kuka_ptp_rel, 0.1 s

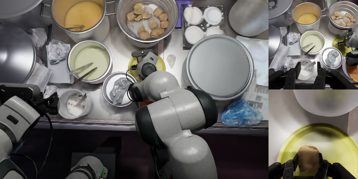R joints 21 59 -4 -112 -5 190 13, 606 -36 59, 34 7 -94, 19 -98 0, 51. L joints 14 -65 -2 -163 -9 126 17, 345 274 593, 48 2 -88, -2 -100 -3, 44. Camera 307 -11 1113, 13 2 -99, 3 -100 -1

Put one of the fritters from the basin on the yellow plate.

R: PTP_REL {A1 -0.10, A2 1.03, A3 0.04, A4 0.88, A5 -0.02, A6 0.13, A7 -0.01}
L: GRIP(44.4)
